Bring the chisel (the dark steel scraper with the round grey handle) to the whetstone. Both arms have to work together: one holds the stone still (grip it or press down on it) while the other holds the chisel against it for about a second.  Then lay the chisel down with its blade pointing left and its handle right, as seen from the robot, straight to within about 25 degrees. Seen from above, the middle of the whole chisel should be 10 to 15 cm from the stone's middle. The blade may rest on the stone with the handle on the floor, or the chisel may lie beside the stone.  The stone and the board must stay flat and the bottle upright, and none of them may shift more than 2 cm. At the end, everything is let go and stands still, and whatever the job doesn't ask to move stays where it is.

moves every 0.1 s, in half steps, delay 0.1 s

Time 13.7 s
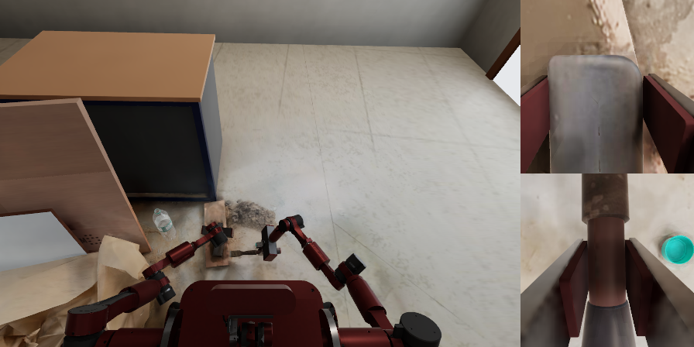C550 R509839393466594498495501600019e586762336 L456850422505594534600498492049e409763333

R426496524500522500490e420472500
R438506514500510500490e426474496
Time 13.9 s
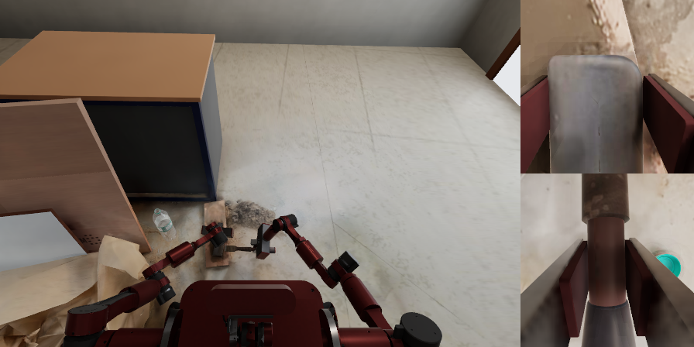C550 R502839396466594501506501600019e578759337 L456850422505594534600498492049e409763333

R450516504
R472518500
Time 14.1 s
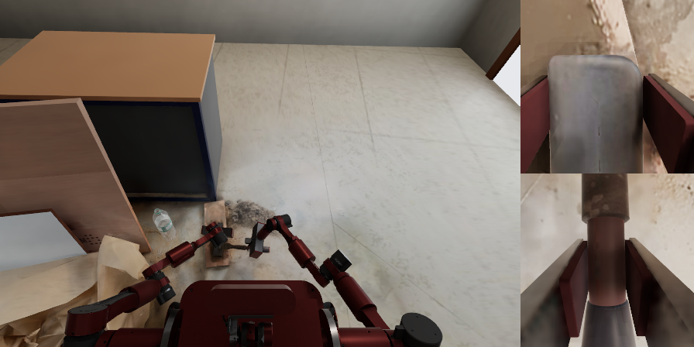C550 R496840398466594502509501600019e571756337 L456850422505594534600498492049e409763333

R488518500
R496512500
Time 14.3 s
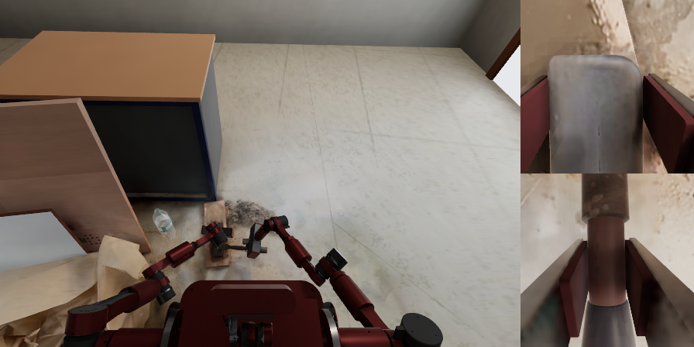C550 R494843398467594502508501600019e567754337 L456850422505594534600498492049e409763333

hold
hold
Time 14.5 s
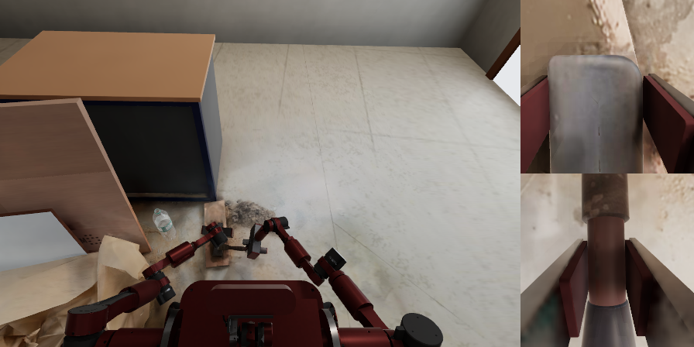C550 R494844398467594502509501600019e566754337 L456850422505594534600498492049e409763333

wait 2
R500508500
R500516500
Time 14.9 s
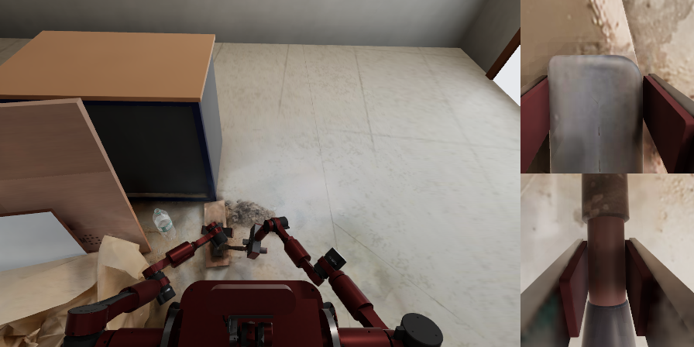C550 R493844398466594502509501600019e565753337 L456850422505594534600498492049e409763333

R500516498
R500516498
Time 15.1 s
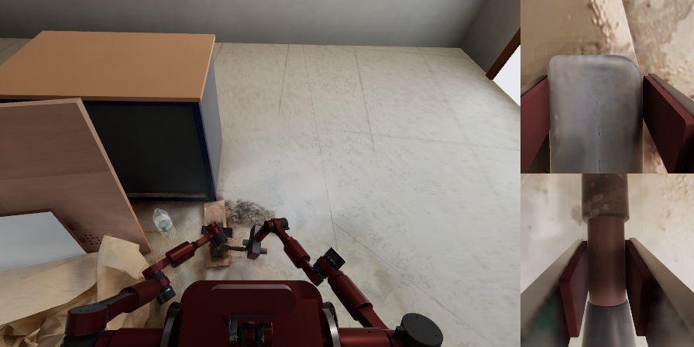C550 R494846398466594502509501600019e564753337 L456850422505594534600498492049e409763333

R500512500
R500508500
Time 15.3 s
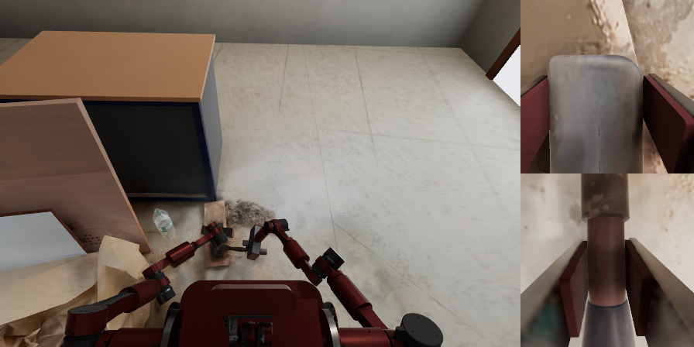C550 R493847398466594502508501600019e563752337 L456850422505594534600498492049e409763333

R500506500
R500504500
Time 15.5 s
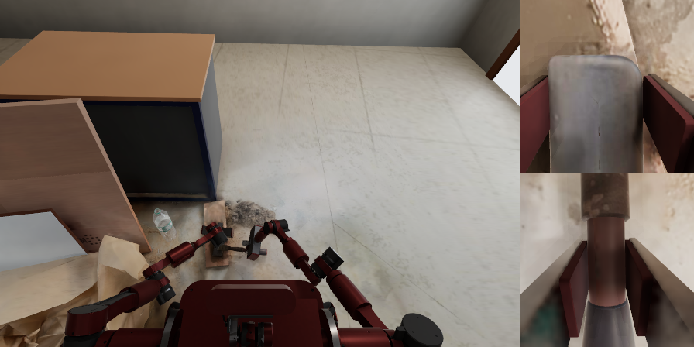C550 R493848398466594502508500600020e563752337 L456850422505594534600498492049e409763333

hold
hold
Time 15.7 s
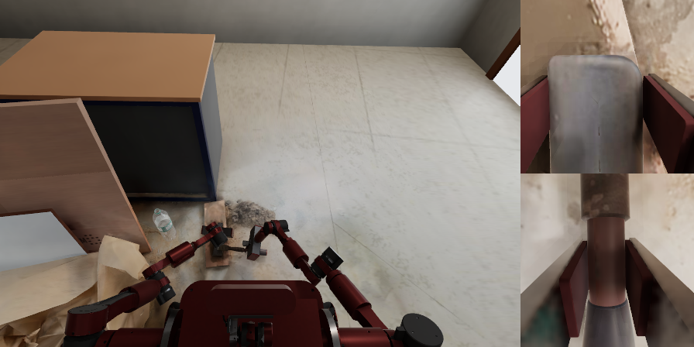C550 R493848398466594502508500600019e562752337 L456850422505594534600498492049e409763333

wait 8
R498504500502500504490
R498508500502500506490
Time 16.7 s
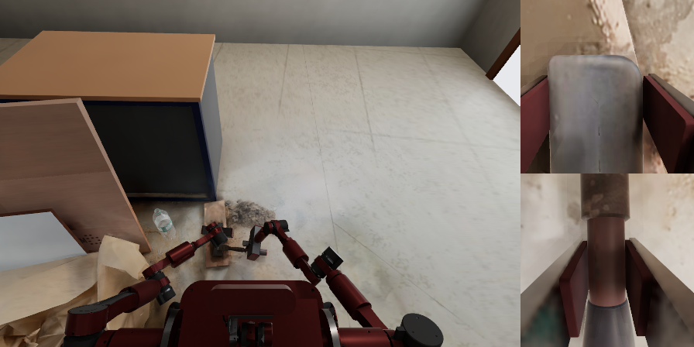C550 R493848398466594503508500600019e562752336 L456850422505594534600498492049e409763333

R496510498500500506490
R498510500500500508490
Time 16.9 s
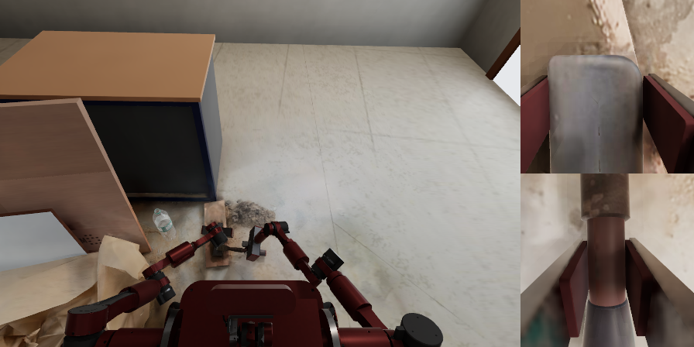C550 R492849397463593503508500600019e563753336 L456850422505594534600498492049e409763333

R498506502500500506490
R500506500500500504490
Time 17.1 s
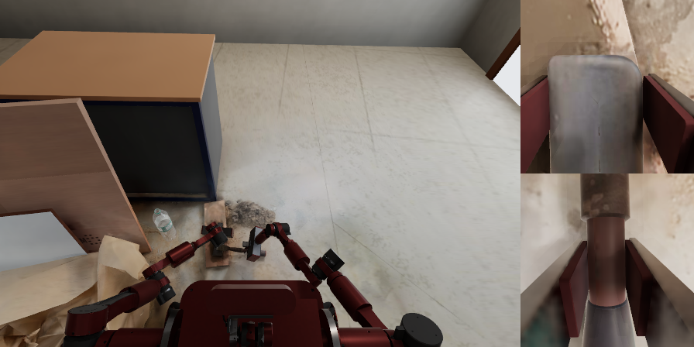C550 R492850398461592503508500600019e564753336 L456850422505594534600498492049e409763333

R498504500
R500504500
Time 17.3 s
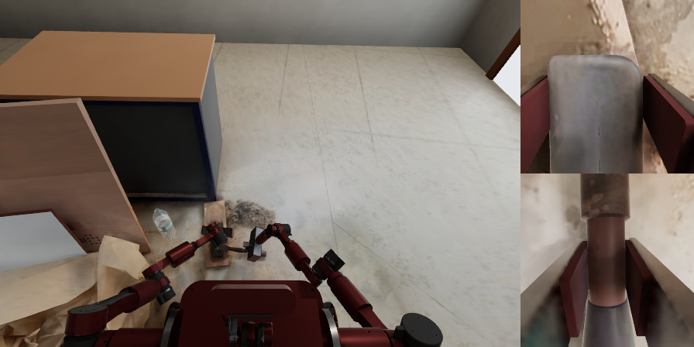C550 R492851398460592503508500600019e564754336 L456850422505594534600498492049e409763333

hold
hold
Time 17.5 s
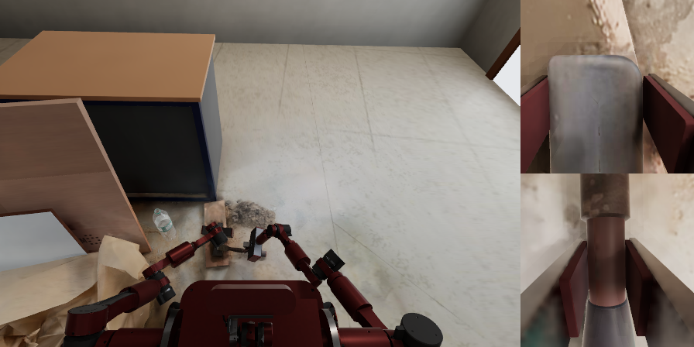C550 R493851398460591503508500600019e564754336 L456850422505594534600498492049e409763333

hold
hold
R500500500500500502531 L500500500500500500522
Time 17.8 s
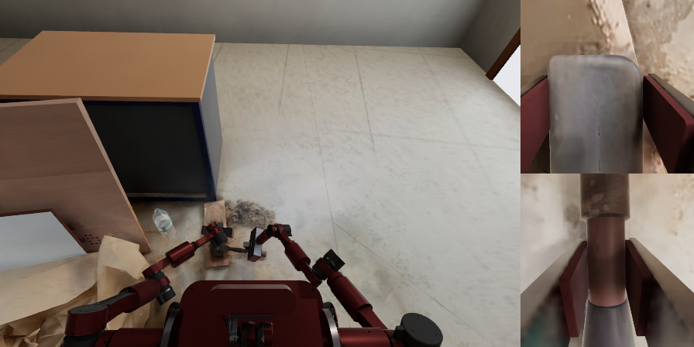C550 R493851398460591503508500600019e564754336 L456850422505594534600498492049e409763333

R500500500500500502531 L500500500500500500522
R500500500500500500518 L500500500500500500514
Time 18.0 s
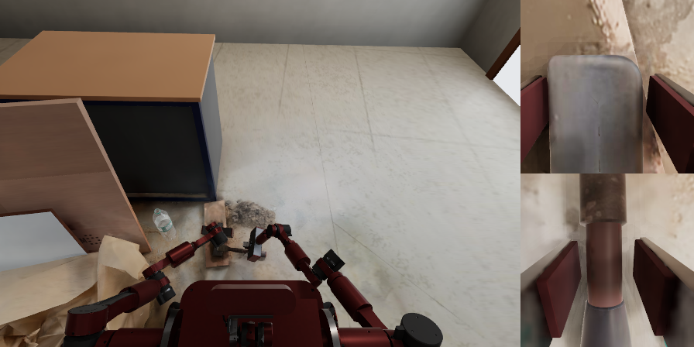C550 R492851398459591503508500600041e564754336 L456850422505594534600498492063e409763333

hold
hold
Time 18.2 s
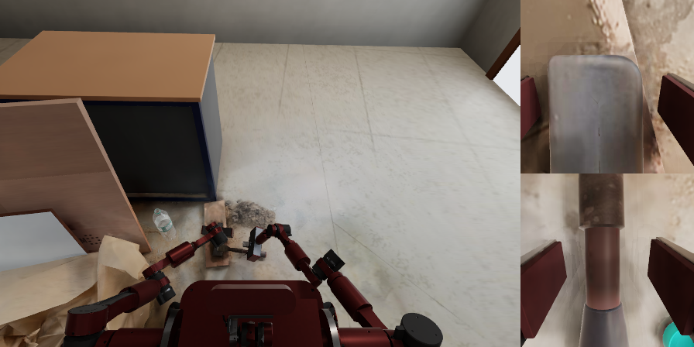C550 R492850398459591503508500600050e564754336 L456850422505594534600498492070e409763333

hold
R502486500 L500488498
R502474500 L500474498
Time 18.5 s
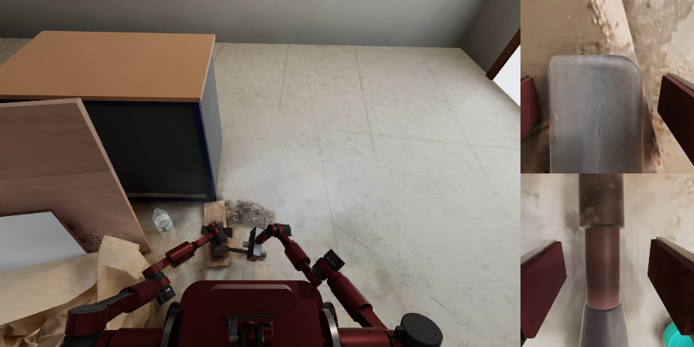C550 R491850398459591503508500600050e564754335 L456849421505594534600498492070e408763333

R504486500e520512498 L500484498e496502498
R508466500 L498466496
